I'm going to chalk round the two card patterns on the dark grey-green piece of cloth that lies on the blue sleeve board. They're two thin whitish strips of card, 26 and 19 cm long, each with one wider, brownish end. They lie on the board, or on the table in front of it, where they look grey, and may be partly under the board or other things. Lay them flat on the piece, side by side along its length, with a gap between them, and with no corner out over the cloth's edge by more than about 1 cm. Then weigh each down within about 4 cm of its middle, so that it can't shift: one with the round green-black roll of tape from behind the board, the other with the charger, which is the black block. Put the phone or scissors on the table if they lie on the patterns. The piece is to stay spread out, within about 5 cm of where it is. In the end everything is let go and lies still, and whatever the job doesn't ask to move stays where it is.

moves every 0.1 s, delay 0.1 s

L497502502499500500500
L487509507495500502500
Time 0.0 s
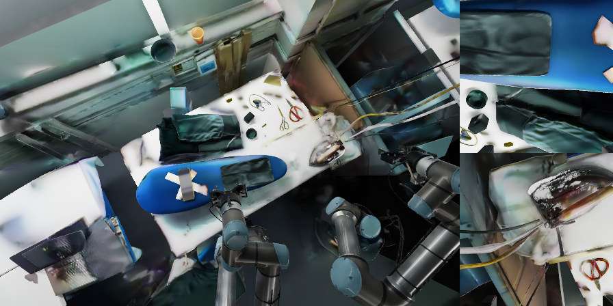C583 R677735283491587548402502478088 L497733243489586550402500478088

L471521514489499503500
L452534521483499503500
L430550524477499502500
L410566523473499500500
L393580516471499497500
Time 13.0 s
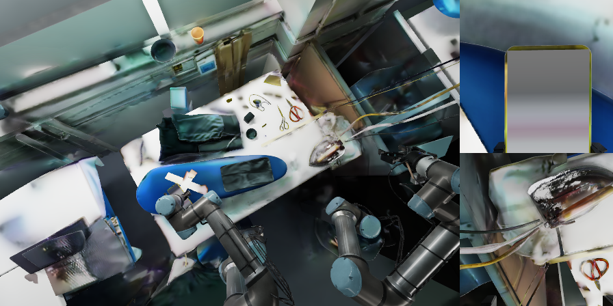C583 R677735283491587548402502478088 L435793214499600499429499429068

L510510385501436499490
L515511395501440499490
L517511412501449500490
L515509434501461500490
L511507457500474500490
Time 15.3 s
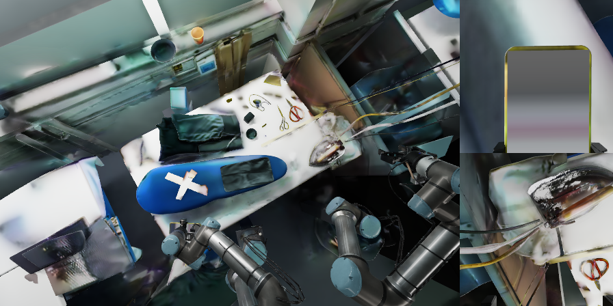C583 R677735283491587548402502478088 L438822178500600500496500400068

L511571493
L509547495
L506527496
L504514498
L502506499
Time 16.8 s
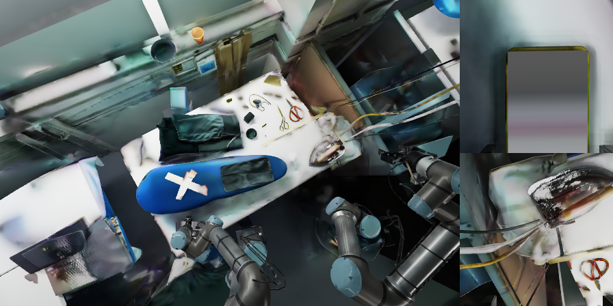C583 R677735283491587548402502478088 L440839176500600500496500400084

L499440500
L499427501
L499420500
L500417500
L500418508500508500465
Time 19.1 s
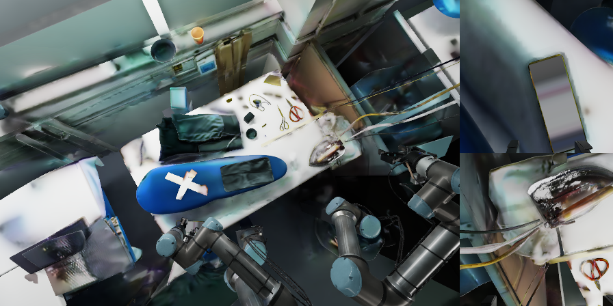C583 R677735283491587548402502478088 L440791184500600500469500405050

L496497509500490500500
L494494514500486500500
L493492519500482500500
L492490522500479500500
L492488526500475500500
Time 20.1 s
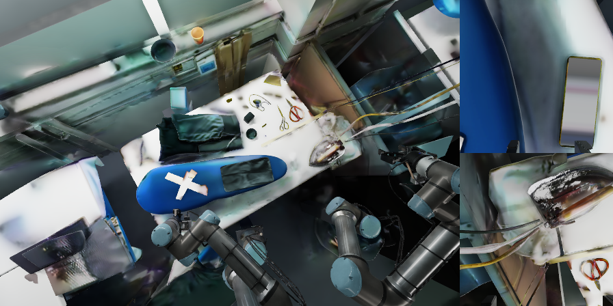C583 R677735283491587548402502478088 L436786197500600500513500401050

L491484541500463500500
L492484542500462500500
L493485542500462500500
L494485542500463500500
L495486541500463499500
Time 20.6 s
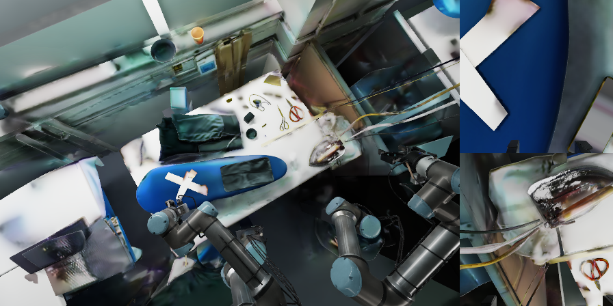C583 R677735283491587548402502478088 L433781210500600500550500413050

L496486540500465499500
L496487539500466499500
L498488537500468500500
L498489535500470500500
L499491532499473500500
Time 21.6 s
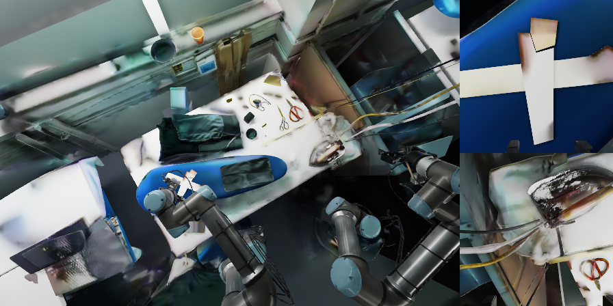C583 R677735283491587548402502478088 L432775229500600500589500455050

L500499505500496500500
L500500503
hold
hold
hold
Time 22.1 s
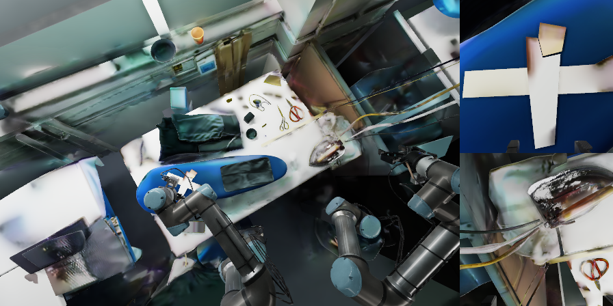C583 R677735283491587548402502478088 L432775230500600500591500459050

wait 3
L500509501
L501531506
L502560510499500501500
L505585512
L508595510499499502500
L509585507
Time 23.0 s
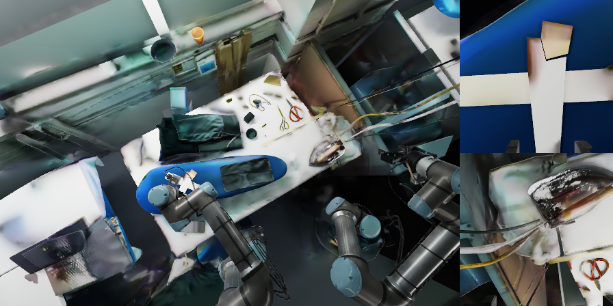C583 R677735283491587548402502478088 L432789233499600500591501459050

L508561503
L506538501
L504520499
L502510499
L501505499
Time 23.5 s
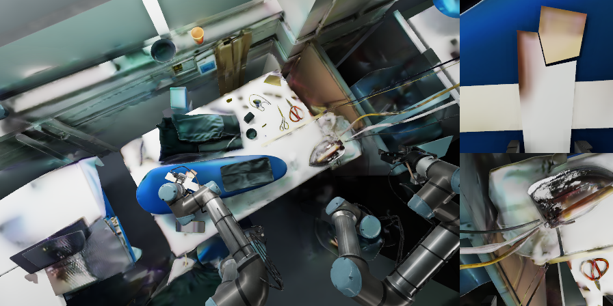C583 R677735283491587548402502478088 L434804234498600499591502459050

L500503499
hold
hold
hold
hold
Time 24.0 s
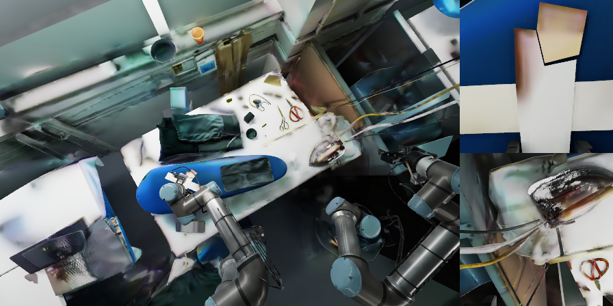C583 R677735283491587548402502478088 L434805233498600499591501459050

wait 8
L501501500
L501501500500499500500
L501502500
L501502500
L501503500
L501503500
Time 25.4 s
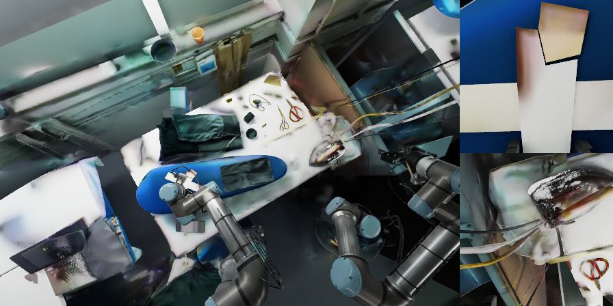C583 R677735283491587548402502478088 L434805233498600499592502460050

L501503500
L501503500
L501504500
L501504500
L500500500
hold
L500499500
L500498499
hold
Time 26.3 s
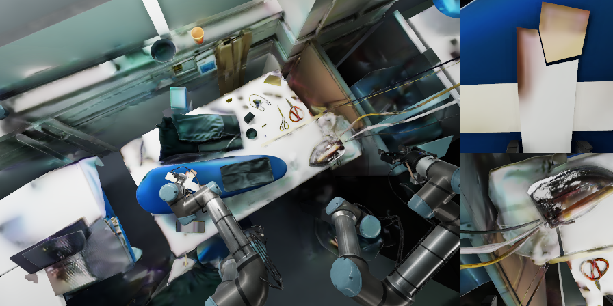C583 R677735283491587548402502478087 L434805233498600499592502460050

hold
hold
L500499500
L500499500
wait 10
L501500500500500499487
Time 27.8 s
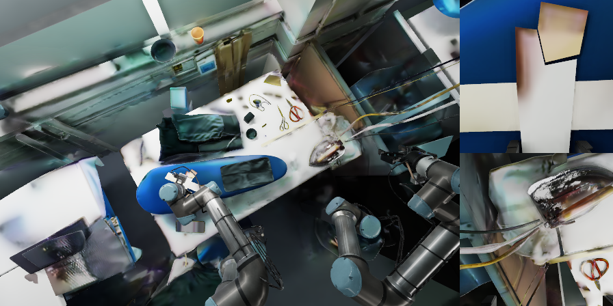C583 R677735283491587548402502478087 L434805233498600499592501460050

L501500500500500499487
L501500500500500499487
hold
L500494500
L500488500
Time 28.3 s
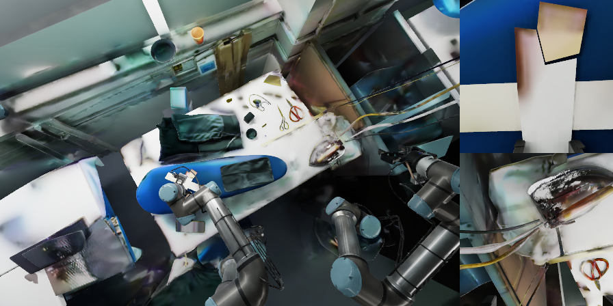C583 R677735283491587548402502478087 L435804233499600499592501460039

L508470501499508500481
L517452502500516500481
L516457502500515501481
L513467502500512501490
L508480501500508501490
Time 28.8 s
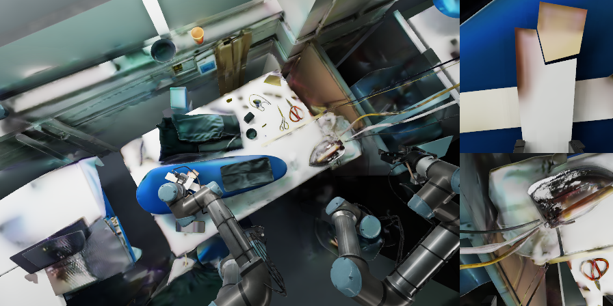C583 R677735283491587548402502478087 L438795234499600499587500451039

L504489501500504501490
L502494501
L501497501
hold
hold
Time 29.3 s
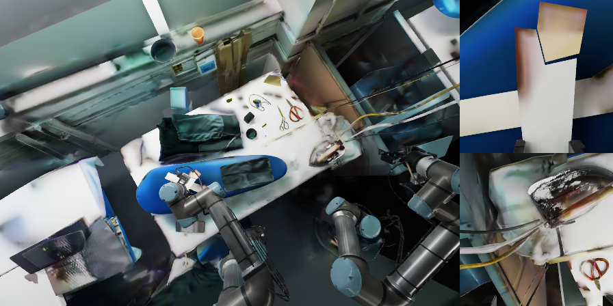C583 R677735283491587548402502478087 L439792234498600499585501448039

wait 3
L505501503500501499490
L521502511500506499490
L545503523500512499490
L574505533499520499490
L601506539499528499490
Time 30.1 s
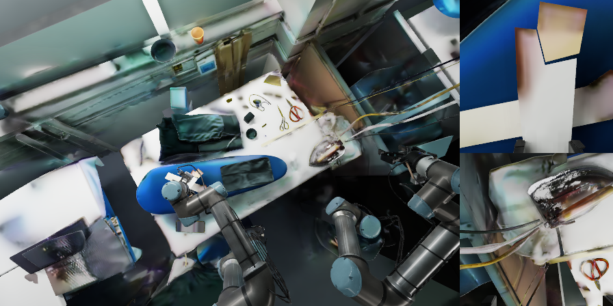C583 R677735283491587548402502478087 L445792237498600499582501443039

L624508540499534500490
L601507529499528500490
L611509523499531500490
L615511514499534500490
L624514506499537499490
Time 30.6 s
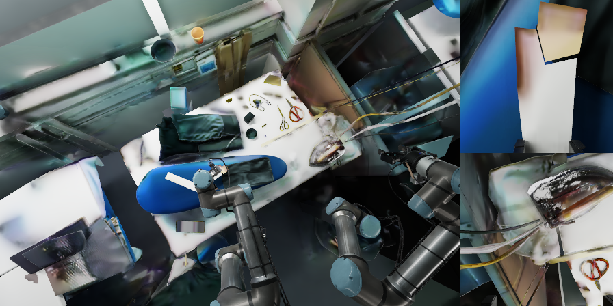C583 R677735283491587548402502478087 L478794248498600499560500420039

L625516498499538499490
L615516491499536499490
L597515486499531500490
L572512486500524500490
L546508489500515500490
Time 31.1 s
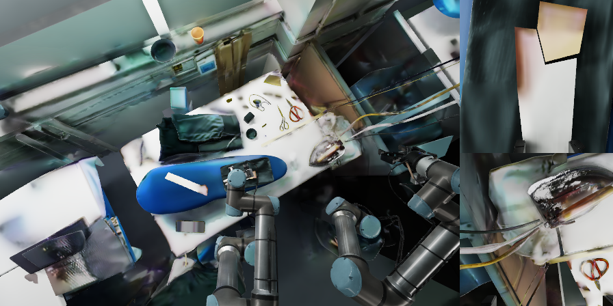C583 R677735283491587548402502478087 L512798247498600499528499404039

L526505493500509500490
L513503496500505500490
L506502498
L503501498
L501501499
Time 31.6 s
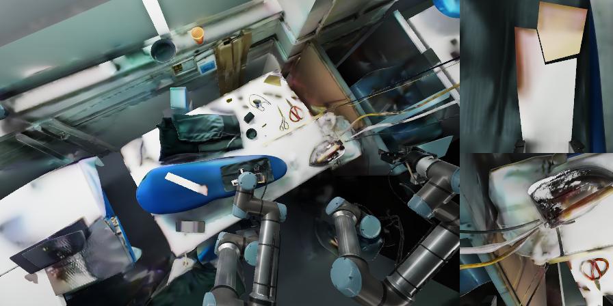C583 R677735283491587548402502478087 L518799246498600499520500402039

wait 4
L500505500
L500514500
L500518500
L500516500
L500511500
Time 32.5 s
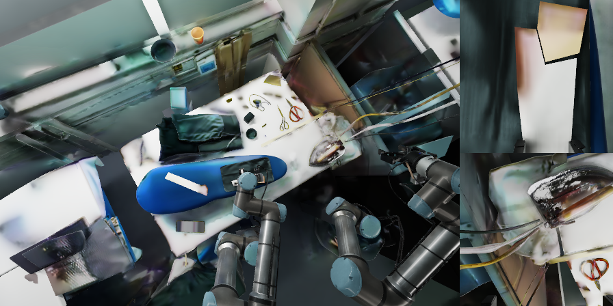C583 R677735283491587548402502478087 L518802245498600499519500402039

L500507500
L500503500
hold
hold
hold
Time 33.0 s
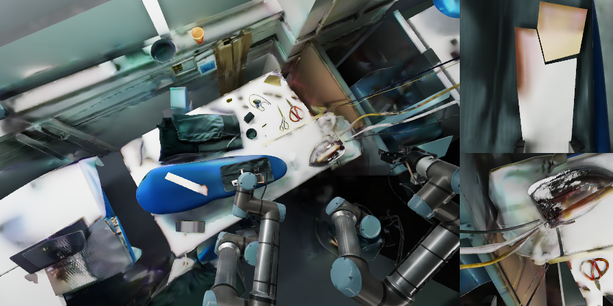C583 R677735283491587548402502478087 L518804245498600499520499402039

L500500500500499500514
L500500500500499500510
L500500500500499500510
L500500500500499500510
L500494500
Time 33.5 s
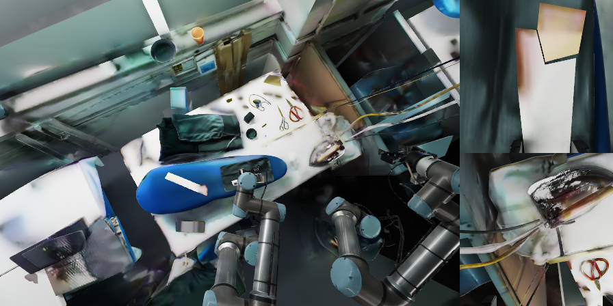C583 R677735283491587548402502478087 L518804245498600499520499402050

L500488500
L494476500500508500500
L489465500500516500500
L484457500500524500500
L480453500500529500500
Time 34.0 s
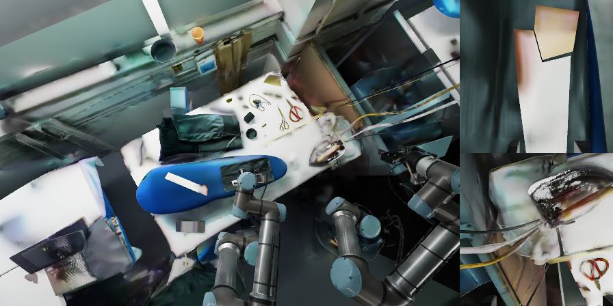C583 R677735283491587548402502478087 L517798245498600499513499401049

L484462500500524500500
L488473500500517500500
L493484500500510500500
L496491500500505500500
L498495500
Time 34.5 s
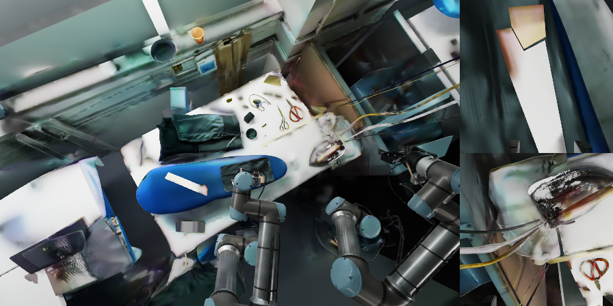C583 R677735283491587548402502478087 L513790245498600499494499400049

L499497500
L500498500
hold
hold
hold
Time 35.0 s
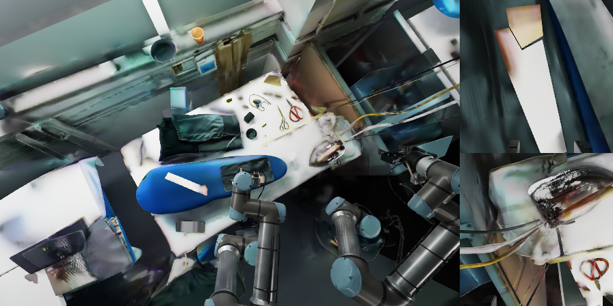C583 R677735283491587548402502478087 L513789245498600499493499400049

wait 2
L498500501
L490497504500501500500
L478493508500503500500
L462488513500505499500
L445483517500508499500
L429480518500510499500
L414478517500511499500
L400477513500512499500
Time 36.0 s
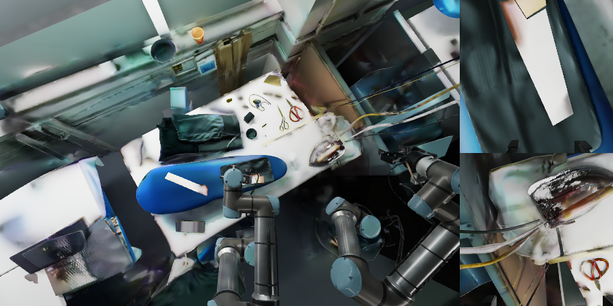C583 R677735283491587548402502478087 L498784250498600500486499401049

L390477507500513499500
L382478500500513499500
L380480492500514499500
L381483485500513499500
L388486479500512499500
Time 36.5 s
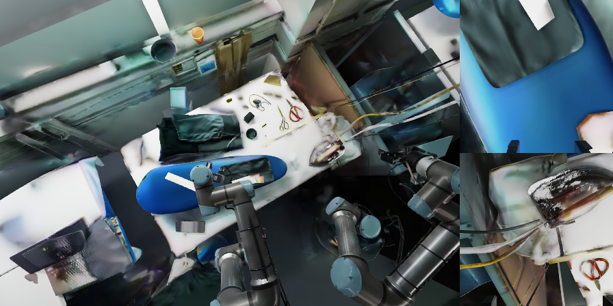C583 R677735283491587548402502478087 L465777251499600500472500404049

L400489475500511499500
L417492475500509499500
L438495479500506499500
L460497485500504499500
L477499491
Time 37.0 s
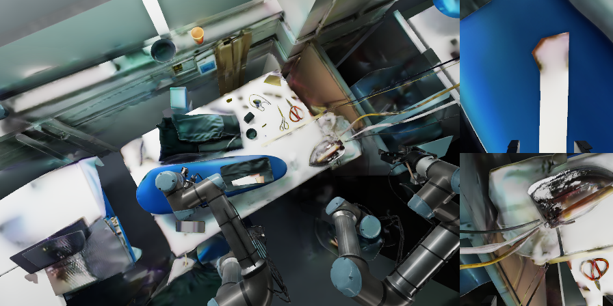C583 R677735283491587548402502478087 L439774244500600500464500407049

L488500495
L494500498
L497500499
hold
hold
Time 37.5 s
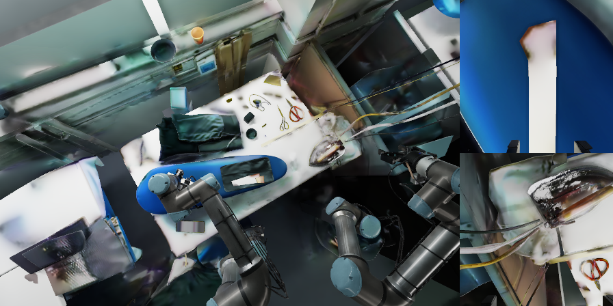C583 R677735283491587548402502478087 L436774243500600500463500407049

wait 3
L502509501
L504532501
L507561500499500501500
L511586497
L514595494499500502500
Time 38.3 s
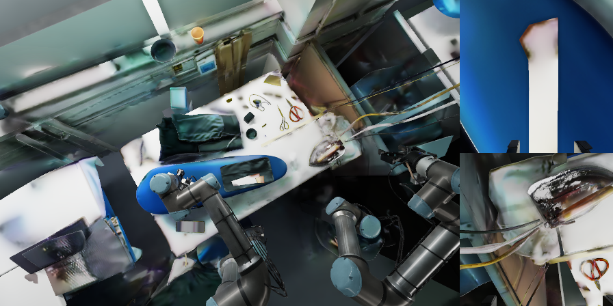C583 R677735283491587548402502478087 L437783244500600500463500407049

L513584492
L511561492
L507538494
L504520496
L502510498
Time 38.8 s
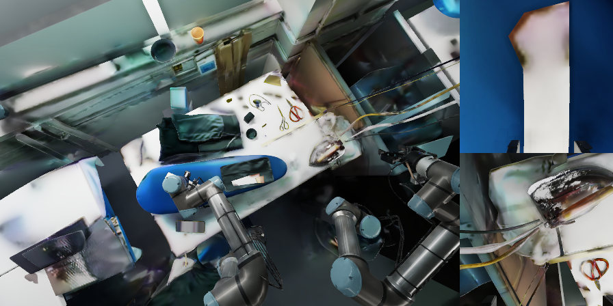C583 R677735283491587548402502478087 L440803242499600499463499407049

L501505499
L501503499
hold
hold
hold
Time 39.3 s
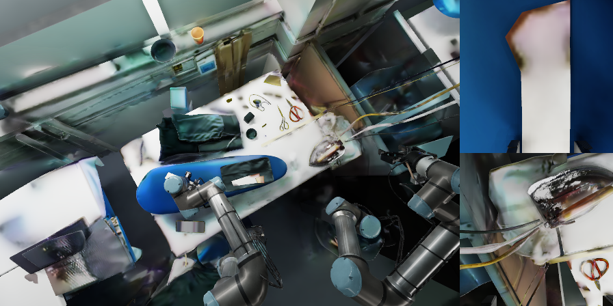C583 R677735283491587548402502478087 L440804241499600499463499407049

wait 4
L499500500
hold
L499501500
L500501501
L500502501
L500502501
L500503501
L500503500
L500503500
L500504500
L500504499
L500504500
L500503500
L500503499
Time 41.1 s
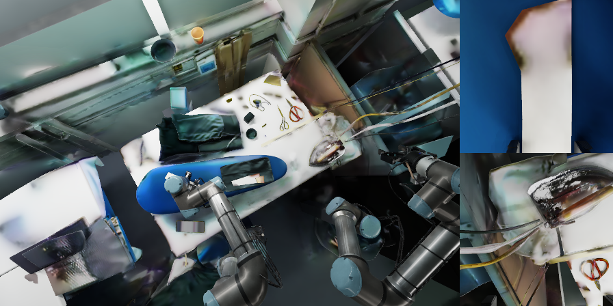C583 R677735283491587548402502478087 L440805242498600499463499407049

L500500500
hold
L500499500
L500498499
L501497499
L501497499
L501498499
hold
L500499500499499501500
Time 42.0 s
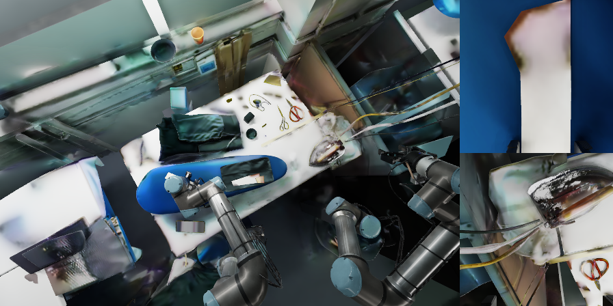C583 R677735283491587548402502478087 L440805241499600499463499407049

hold
hold
hold
hold
hold
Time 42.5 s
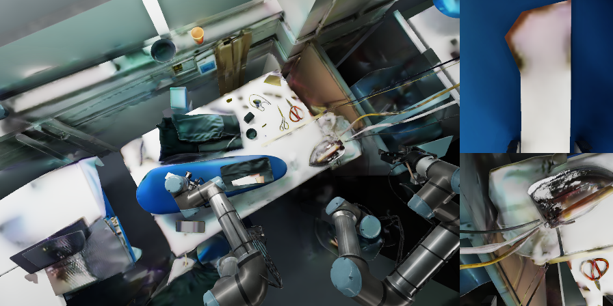C583 R677735283491587548402502478087 L440805241498600498463497407049

hold
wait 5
L500500499500500500488
L500500499500500500488
L500500499500500500488
hold
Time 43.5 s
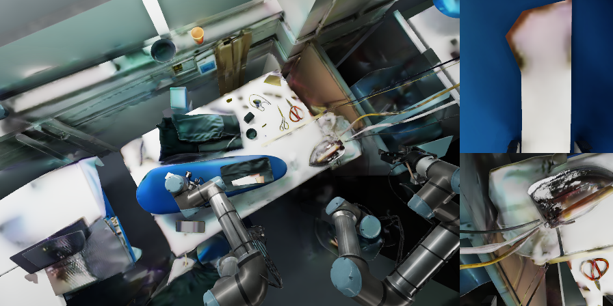C583 R677735283491587548402502478087 L440805241498600498463497407041

L500494499
L500488499
L509470502500492500480
L516452505501484500480
L516457505501484500480
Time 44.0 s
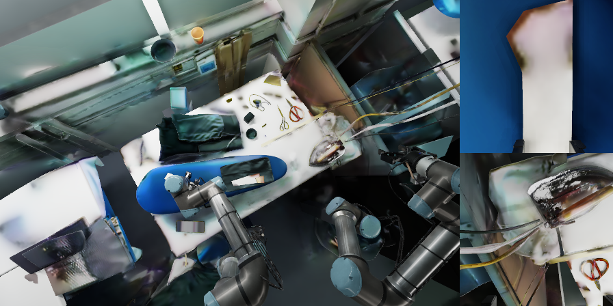C583 R677735283491587548402502478087 L441801241498600498466497406041

L513466504500487500490
L509480503500492500490
L505489502500496500490
L503495502
L501497501
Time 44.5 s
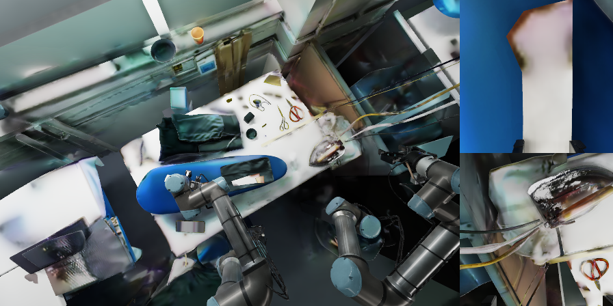C583 R677735283491587548402502478087 L444793242498600498477497403041

hold
hold
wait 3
L502501502
L510502507500498500490
L522503515500496500490
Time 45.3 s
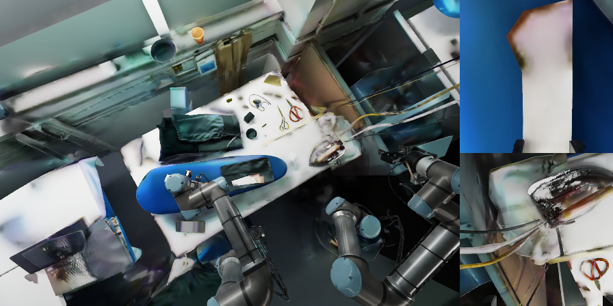C583 R677735283491587548402502478087 L445792243498600498477498403041

L537504523500494500490
L552506530500491500490
L567507536500489500490
L580508539501487500490
L591509540501486500490
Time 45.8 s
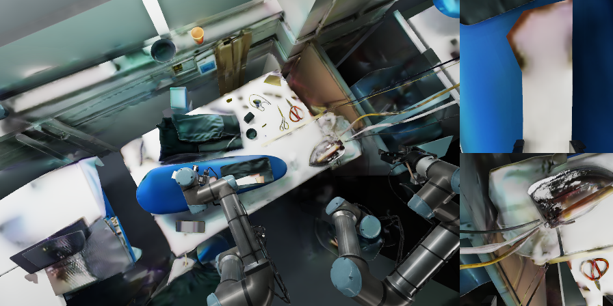C583 R677735283491587548402502478087 L458793251498600498485498401041

L600510538501484500490
L606511534501484500490
L608511528500483500490
L608512521500483500490
L605511514500484500490
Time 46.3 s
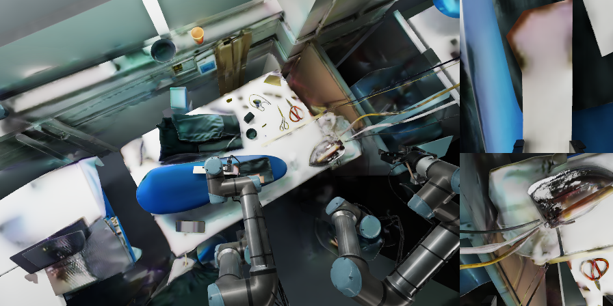C583 R677735283491587548402502478087 L489796262498600499501499400041

L598511508500485500490
L589510503500486500490
L577509499500488500490
L563507497500490500490
L546506496500492500490
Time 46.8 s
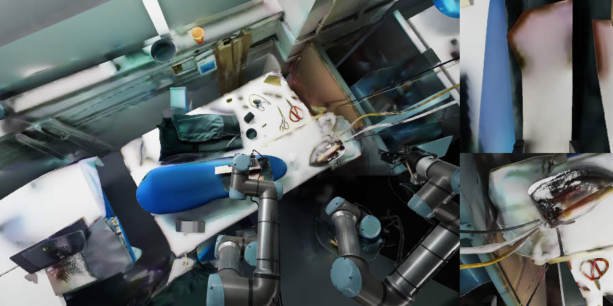C583 R677735283491587548402502478087 L516799264498600499516499401041

L529504497500495500490
L517503498500497500490
L508502498
L504501499
L502501499
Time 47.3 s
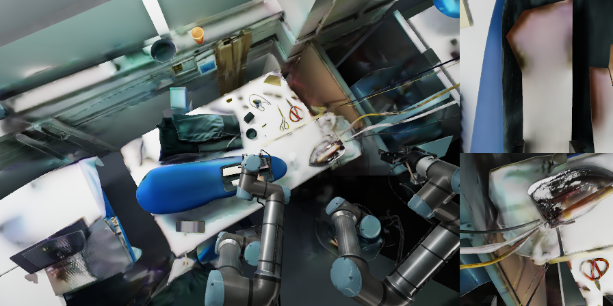C583 R677735283491587548402502478087 L523799264498600499520499402041

hold
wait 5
L499505500
L499513500
L499518500
L500516500
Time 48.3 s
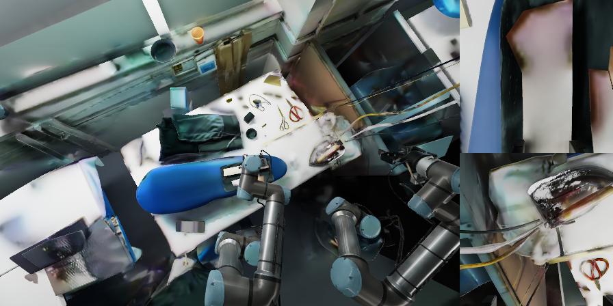C583 R677735283491587548402502478087 L523801263498600499520499402041

L500512500
L500507500
L500504500
L499502500
hold
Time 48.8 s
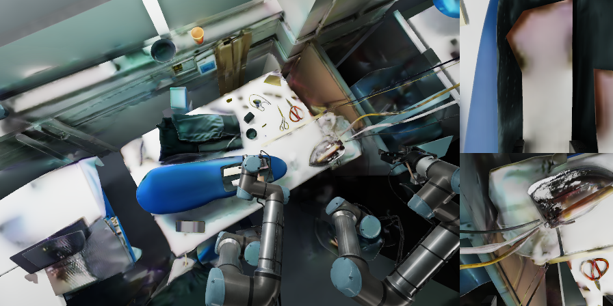C583 R677735283491587548402502478087 L523804263498600499520499402041

hold
hold
L500500500500500500514
L500500500500499500509
L500500500500499500509
